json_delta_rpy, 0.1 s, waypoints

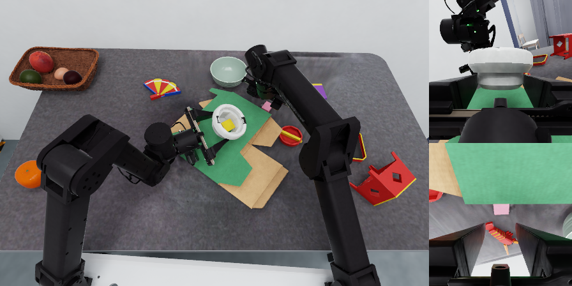R 552 -177 75, 38 -24 -89, 59 81 3, 42. L 395 -28 141, 44 -90 6, -84 -43 -33, 72. Camera -18 5 717, 53 -1 -85, 2 -100 3

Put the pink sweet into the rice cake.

{"right": {"position": {"x": 14.0, "y": -10.8, "z": -25.5}, "rotation": {"roll": -2.2, "pitch": -0.4, "yaw": 0.5}, "grip": 0.50}, "left": {"position": {"x": -0.4, "y": -0.4, "z": 0.3}, "rotation": {"roll": -0.3, "pitch": 0.4, "yaw": -0.3}, "grip": 0.35}}
